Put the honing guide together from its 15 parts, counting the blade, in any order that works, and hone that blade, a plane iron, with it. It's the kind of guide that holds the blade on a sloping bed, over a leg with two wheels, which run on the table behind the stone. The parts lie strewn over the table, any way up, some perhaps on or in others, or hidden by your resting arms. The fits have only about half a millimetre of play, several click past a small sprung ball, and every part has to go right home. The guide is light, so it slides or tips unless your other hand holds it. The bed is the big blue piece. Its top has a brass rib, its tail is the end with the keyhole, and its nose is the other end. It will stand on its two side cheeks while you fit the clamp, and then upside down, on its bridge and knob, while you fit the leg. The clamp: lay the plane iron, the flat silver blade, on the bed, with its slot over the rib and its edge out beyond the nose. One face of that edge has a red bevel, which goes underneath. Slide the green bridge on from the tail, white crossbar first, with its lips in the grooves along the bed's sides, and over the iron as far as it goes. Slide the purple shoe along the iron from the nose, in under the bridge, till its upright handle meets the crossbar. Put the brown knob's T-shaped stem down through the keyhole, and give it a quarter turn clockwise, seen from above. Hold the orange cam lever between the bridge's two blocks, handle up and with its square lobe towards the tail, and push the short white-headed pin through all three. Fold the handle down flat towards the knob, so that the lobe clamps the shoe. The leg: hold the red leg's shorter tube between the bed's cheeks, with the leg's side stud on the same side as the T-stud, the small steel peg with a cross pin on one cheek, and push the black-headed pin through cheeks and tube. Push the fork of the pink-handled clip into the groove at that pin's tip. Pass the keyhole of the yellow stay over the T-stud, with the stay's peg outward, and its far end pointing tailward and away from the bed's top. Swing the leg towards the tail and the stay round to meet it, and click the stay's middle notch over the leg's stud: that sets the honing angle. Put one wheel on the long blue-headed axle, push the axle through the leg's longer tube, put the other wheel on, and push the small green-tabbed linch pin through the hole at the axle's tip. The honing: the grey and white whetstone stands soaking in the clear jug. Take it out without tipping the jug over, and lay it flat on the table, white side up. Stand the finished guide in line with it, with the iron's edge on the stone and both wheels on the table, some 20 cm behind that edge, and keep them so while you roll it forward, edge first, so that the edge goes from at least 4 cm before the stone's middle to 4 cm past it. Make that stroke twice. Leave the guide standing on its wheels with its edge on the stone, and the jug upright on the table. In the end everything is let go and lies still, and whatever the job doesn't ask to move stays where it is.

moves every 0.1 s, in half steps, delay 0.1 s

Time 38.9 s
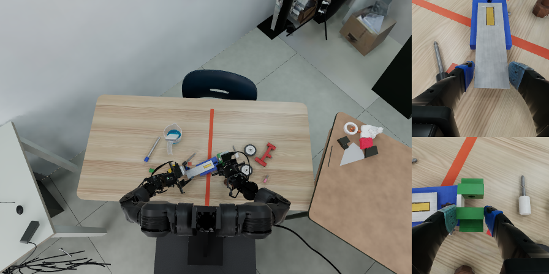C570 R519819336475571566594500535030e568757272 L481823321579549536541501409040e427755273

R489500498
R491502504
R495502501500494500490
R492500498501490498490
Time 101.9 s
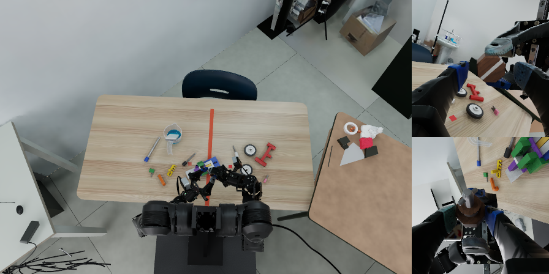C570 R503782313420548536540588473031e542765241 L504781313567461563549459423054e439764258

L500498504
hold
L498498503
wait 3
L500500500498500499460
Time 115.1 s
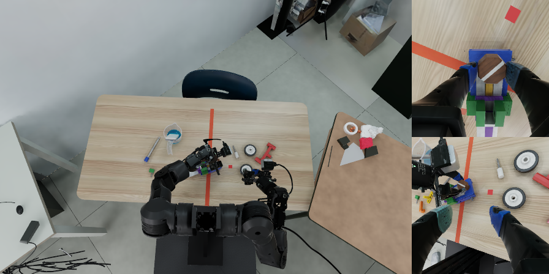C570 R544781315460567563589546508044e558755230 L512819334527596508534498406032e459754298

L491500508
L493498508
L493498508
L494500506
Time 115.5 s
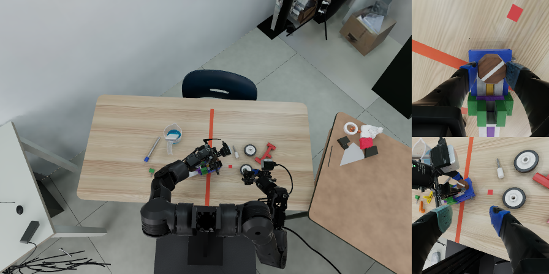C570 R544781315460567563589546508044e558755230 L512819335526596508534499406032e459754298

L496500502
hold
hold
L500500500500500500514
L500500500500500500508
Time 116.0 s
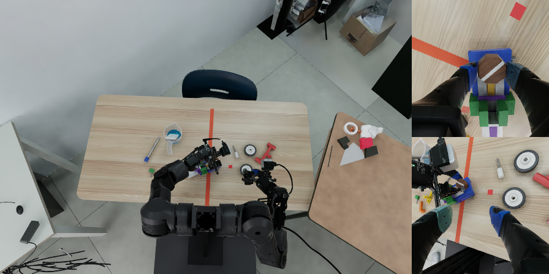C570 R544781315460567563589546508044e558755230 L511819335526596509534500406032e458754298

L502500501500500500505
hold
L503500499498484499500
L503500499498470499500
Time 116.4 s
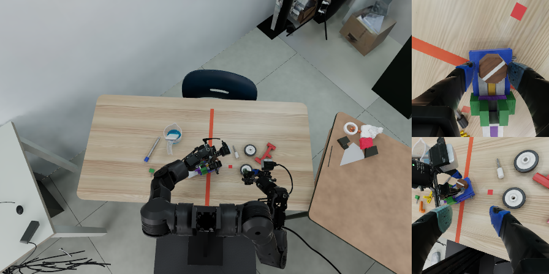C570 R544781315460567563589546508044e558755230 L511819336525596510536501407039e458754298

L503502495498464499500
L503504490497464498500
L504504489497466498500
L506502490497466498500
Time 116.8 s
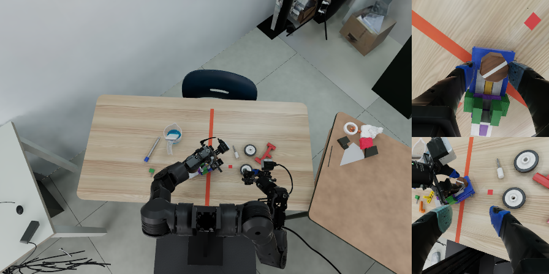C570 R544781315460567563589546508044e558755230 L510818337521596517558502419039e458756296

L507502488497466498500
L508502491498466496500
L508502491499466497500
L508504491498464499500
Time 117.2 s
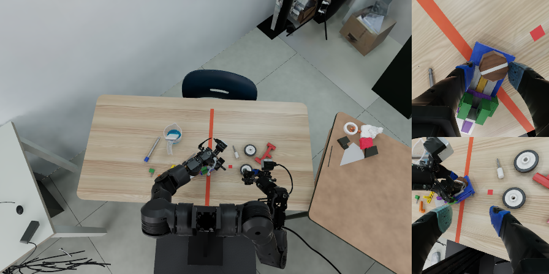C570 R544781315460567563589546508044e558755230 L509818337517596522577501436039e459758293

L509504489497466498500
L510502490497466498500
L509502489497480498500
L510502490498496496500
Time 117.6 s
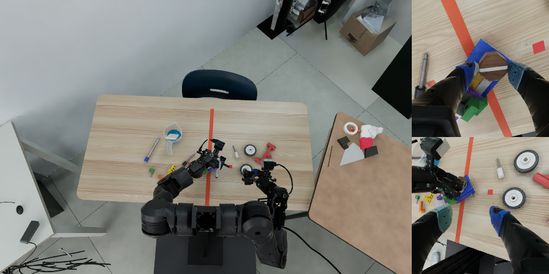C570 R544781315460567563589546508044e558755230 L510818337511596526590501456039e462759292

L505504491
L501504494
L503502495
L503502495
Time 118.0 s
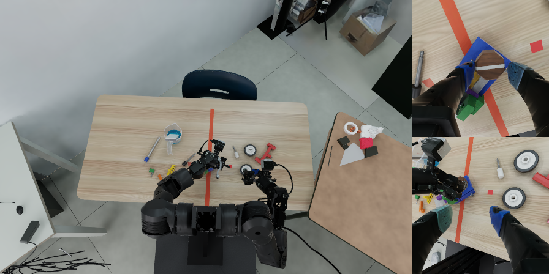C570 R544781315460567563589546508044e558755230 L510818337512596526590501457039e462759291

L502502497
hold
hold
L501500498498500499462
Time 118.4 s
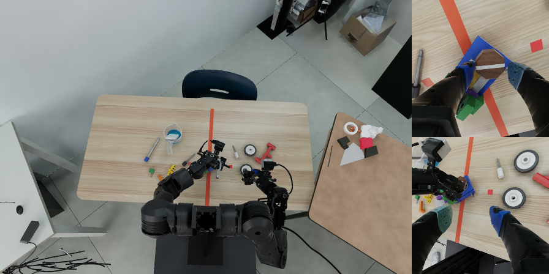C570 R544781315460567563589546508044e558755230 L510819336512596525591500458039e462760291

L501500498498500499462
L500500500500500500469
L500500500500500500469
L500500500500500500469
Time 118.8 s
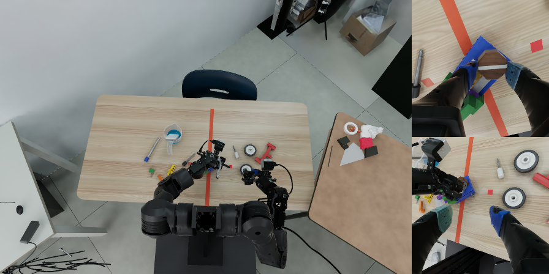C570 R544781315460567563589546508044e558755230 L510819336512596525591500458033e462759291

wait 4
L499498502500516500490
L498498503500532500490
L496498507502536501490
L491498511502534504490
L492496509502534504490
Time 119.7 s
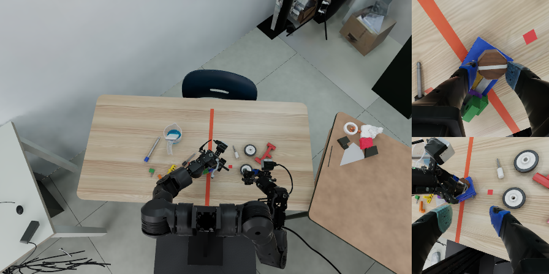C570 R544781315460567563589546508044e558755230 L512819335518596521579498439033e461759292

L491496511503534502490
L491498511502534501490
L491498511502534501490
L493496512503534502490
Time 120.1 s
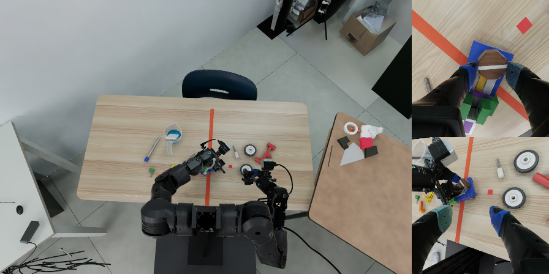C570 R544781315460567563589546508044e558755230 L512819335523596515561498420032e459757295

L493496512503534502490
L493496512503534502490
L493496512504534500490
L493496512503520499490
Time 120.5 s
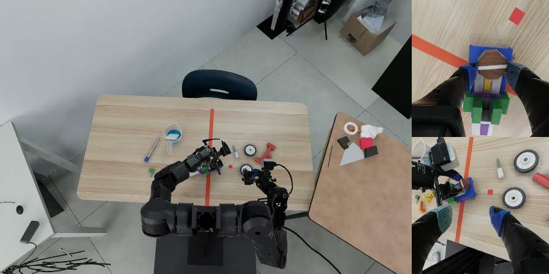C570 R544781315460567563589546508044e558755230 L512819335526596509538498407032e459755297

L493496512
L494498510
L495498509
L495498509
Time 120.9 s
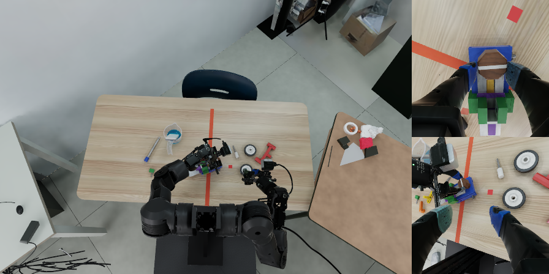C570 R544781315460567563589546508044e558755230 L512818335527596508533499406032e458754298

L496498507
L497500505
hold
hold
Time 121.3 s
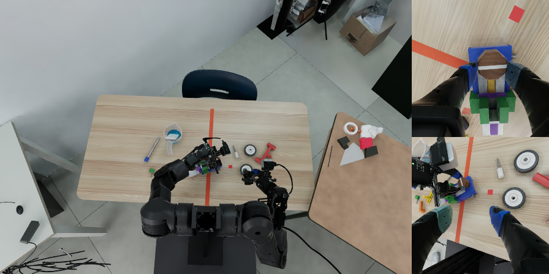C570 R544781315460567563589546508044e558755230 L512818336527596508533499405032e458754298

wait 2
L498500499499500502516
L500500500501500503516
L500500500502500501513
hold
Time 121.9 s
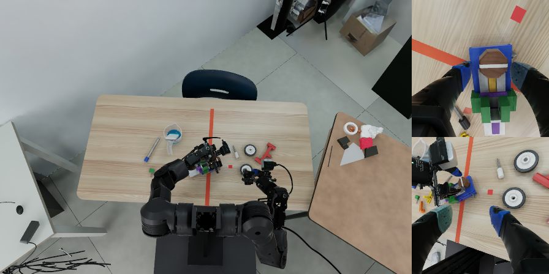C570 R544781315460567563589546508044e558755230 L511818337527596509533500405046e458753299

hold
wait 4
L494478499
L488456497498498499500
L485444498
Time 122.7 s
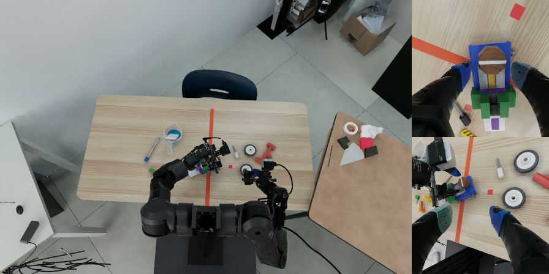C570 R544781315460567563589546508044e558755230 L511816336526596509532500405047e457753299

L480442502
L487464506
L493486508
L498496503
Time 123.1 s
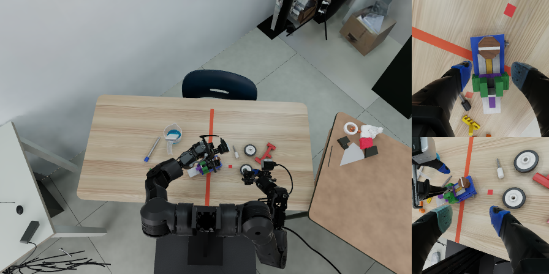C570 R544781315460567563589546508044e558755230 L509808335527596508532499405047e452752299

hold
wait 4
R496528514503496490494
R495554529507492483494
R486552529504492489500
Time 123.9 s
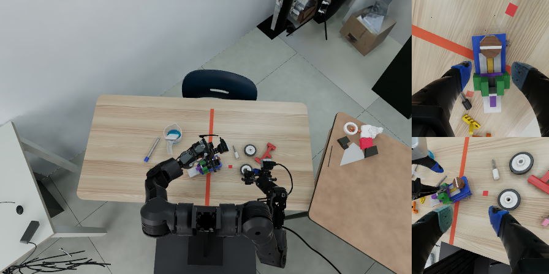C570 R545785317464568564591540510040e558755231 L508807335527596509533499406047e452752299

R487552531504492489500
R488558537506492485500
R489552531504492486500
R487552531505492487500
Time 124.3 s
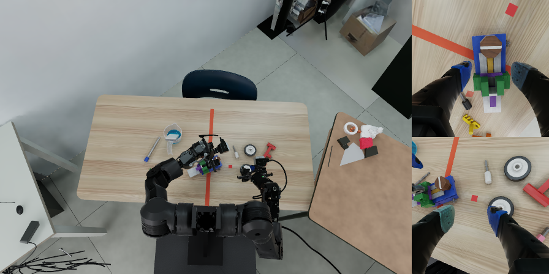C570 R544796323468570564595529515038e557759236 L508807335527596509533499406047e452752299

R488558537507492483500
R486554529503492488500
R487552531504492489500
R492554534506492485500
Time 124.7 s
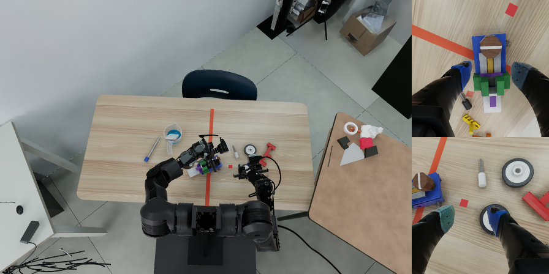C570 R543807329473571565596517521038e556762242 L508807336527596509533499406047e452752299

R489552528504492486500
R489530519502496492500
R492522518503496495500
R494524518504496493500
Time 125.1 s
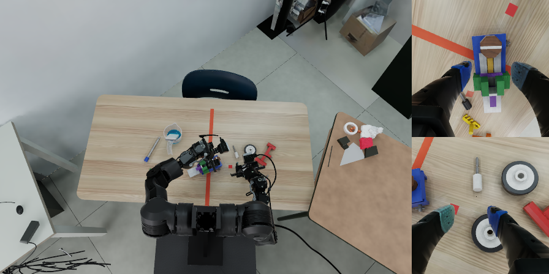C570 R542816333476571566596508526038e554764248 L508807336527596509533499406047e452752299

R495526516501496494500
R494520515502498497500
R496514514503498495500
R496514511
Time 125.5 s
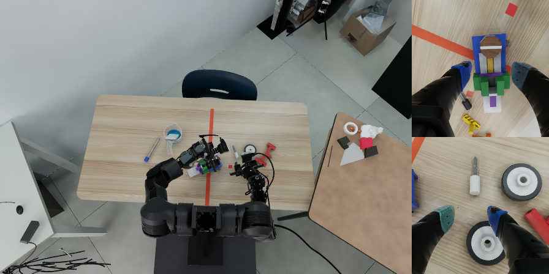C570 R541820336477571567596504528038e554765251 L508807335527596509533499406047e452752299

R495512509502498497500
R497512510
R497512510502498497500
R497508510
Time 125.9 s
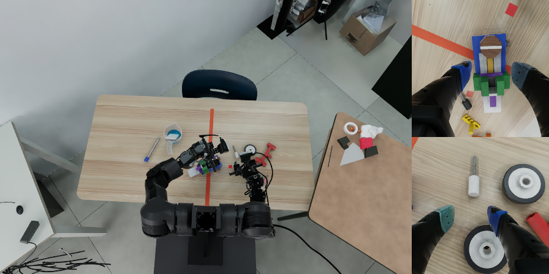C570 R541823337478571567596501530038e553765253 L508807336527596509533499406047e452752299

R497502505
R498500503
R498498503
hold
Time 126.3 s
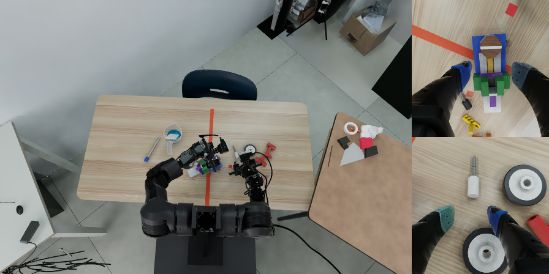C570 R541824338479570568595500530038e553766254 L508807336527596509533499406047e452752299

R498498503
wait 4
R498504503
R498510508
R497512510
R497512510
R496510511500502500500
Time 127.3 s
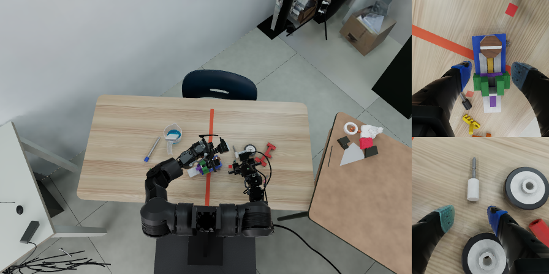C570 R540825339479570568595500530038e552766256 L508807336527596509533499406047e452752299

R496510511
R496510511
R497512510
R497512510
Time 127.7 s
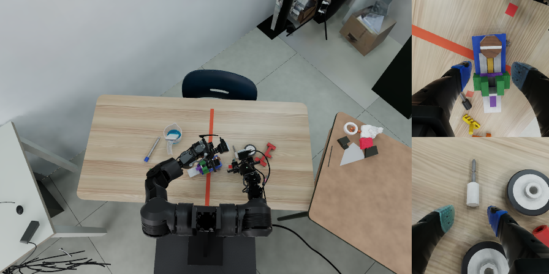C570 R539827341479570568596500529038e551766259 L508807336527596509533499406047e452752299

R497512510
R497510510
R497512510
R497512510
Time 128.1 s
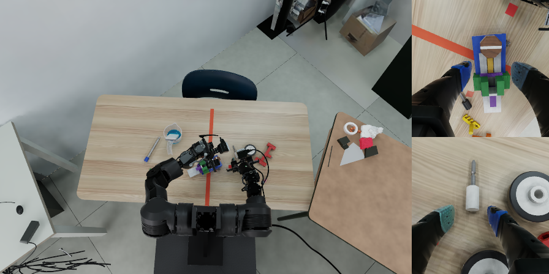C570 R539829343479570568596500529038e550767262 L508807336527596509533499406047e452752299

R497512510
R497508510
R499504506
hold
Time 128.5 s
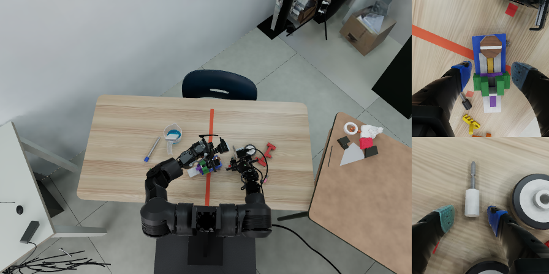C570 R538831345479571568596500529038e549767264 L508807336527596509533499406047e452752299

hold
hold
hold
R501500498498502499462
R501500498498502499462
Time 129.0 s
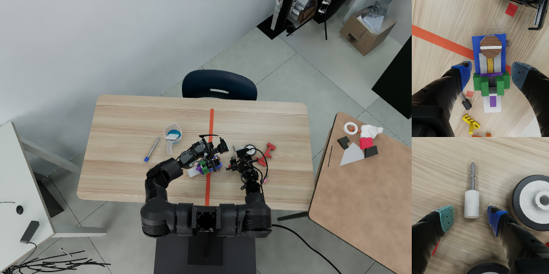C570 R538831345480571568596500529031e549767265 L508807336527596509533499406047e452752299

R498500499500500500477
R500500500500500500486
R501502498500500500486
R501500498500500500486
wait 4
L478496494495484501489
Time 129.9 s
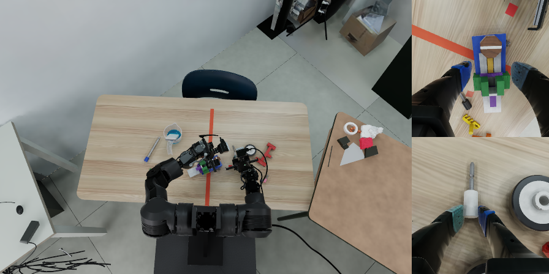C570 R538831345480571568596500529015e549767265 L508807336527596509533499406047e451752299

L458492489489470503489
L444496484486464504494
L441502482485464505500
L441504482485464505500
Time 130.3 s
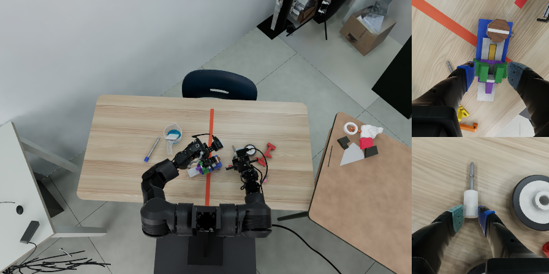C570 R538831345480571568596500529015e549767265 L501805335523597508552494415037e447752297

L443504483485464505500
L444506481485464505500e462490490
L444506481485464505500e459486490
L438506487487466506500
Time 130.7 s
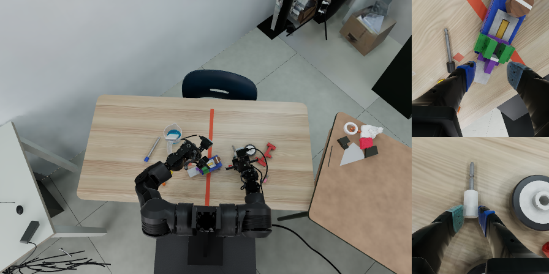C570 R538831345480571568596500529015e549767265 L491805331519598503573488433037e441752294

L438506492488464505500
L440508488487462506500
L439514481484462507500
L444514481485464505500e466484487
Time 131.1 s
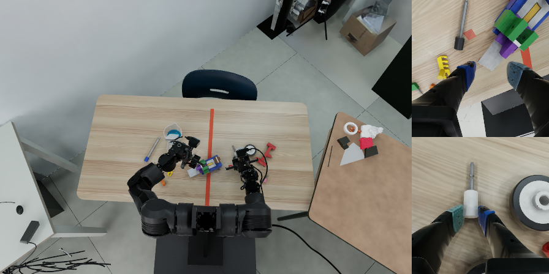C570 R538831345480571568596500529015e549767265 L480806330515599499588486455037e435751291

L441514482485464505500e465480489
L435514485487464506500
L437514494489462507500
L438520487487462506500
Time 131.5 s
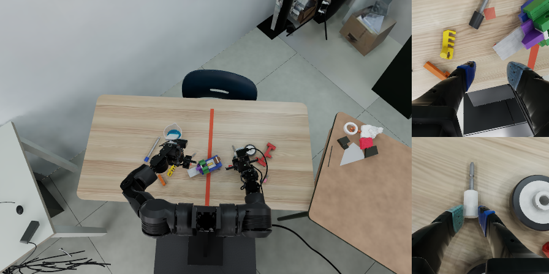C570 R538831345480571568596500529015e549767265 L469808327514599493597485481037e429748289

L441522482485462505500
L439522481487462506500
L438524483487462506500
L439526481485462505500
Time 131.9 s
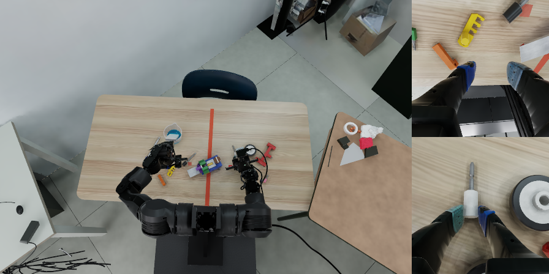C570 R538831345480571568596500529015e549767265 L459811325513598488599488508037e426748285

L439526481484462507500
L444526484487466506500
L452522486488470505500
L461520487491474504500
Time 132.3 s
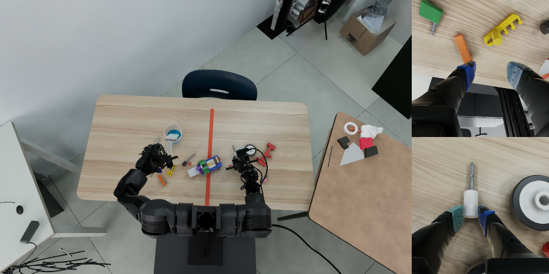C570 R538831345480571568596500529015e549767265 L448816322513598482594493533037e425748283

L479512492495486501500
L483512493496490502500
L483512493496488502500
L482512492495488501500e508512493
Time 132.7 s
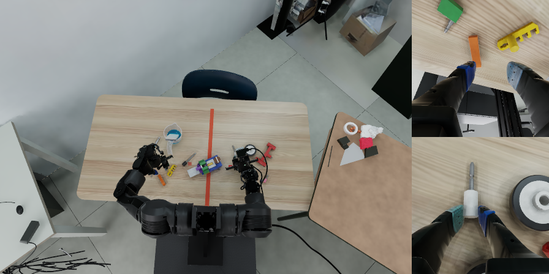C570 R538831345480571568596500529015e549767265 L443818321514597480590496544037e425748283

L483512493495490501500e508514493
L492512491496492500500
L497512489496494500500
L491512492496492500500
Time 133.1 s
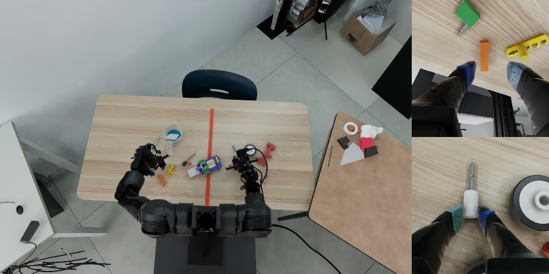C570 R538831345480571568596500529015e549767265 L439819321513597479586499551037e426750282

L494510494496494500500
L499506497
L505502499
L504502500
